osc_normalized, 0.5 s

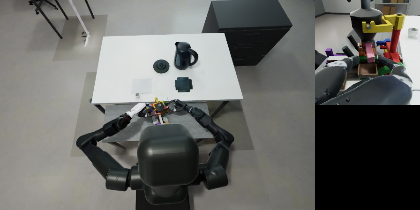R 466 -61 69, -21 94 -25, 98 22 -1, 33, tips -1 98 167, -3 152 182, -10 98 117, -31 99 119, -48 100 120. L 402 74 152, -15 -75 -64, 90 -37 22, 37, tips -7 109 158, -6 170 168, 8 110 110, 33 113 109, 41 114 111. Camera 40 24 1092, 40 1 -92, -2 -100 -2

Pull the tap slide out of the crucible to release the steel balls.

[0.000, 0.000, 0.000, 0.000, 0.000, 0.000, 0.20, 0.000, 0.000, 0.000, 0.000, 0.000, 0.000, 0.000, 0.000, 0.000, 0.000, 0.000, 0.000, 0.000, 0.000, 0.000, 0.105, 0.002, -0.132, -0.162, 0.265, 0.424, 0.02, 0.000, 0.000, 0.000, 0.000, 0.000, 0.000, 0.000, 0.000, 0.000, 0.000, 0.000, 0.000, 0.000, 0.000, 0.000]
